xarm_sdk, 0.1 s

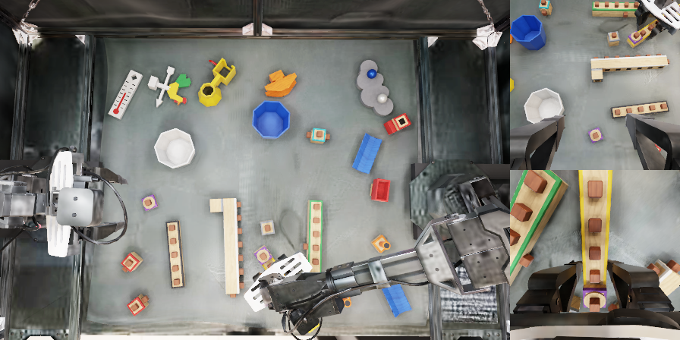R -162 -39 30, -1 -1 -100, -59 81 0, 31. L -7 235 270, 0 -56 -83, -100 1 -1, 61. Camera -8 10 864, 10 -1 -100, 1 -100 1
right.set_servo_cartesian([-162.1, -39.3, 30.1, -179.8, -0.5, -144.2])
right.set_gripper_position(433)
left.set_servo_cartesian([-6.8, 235.4, 270.2, -179.6, -34.4, -90.6])
left.set_gripper_position(850)

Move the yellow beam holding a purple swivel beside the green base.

right.set_servo_cartesian([-161.5, -39.6, 29.6, -180.0, -0.5, -144.3])
right.set_gripper_position(243)
left.set_servo_cartesian([-6.7, 235.3, 270.0, -179.5, -34.4, -90.7])
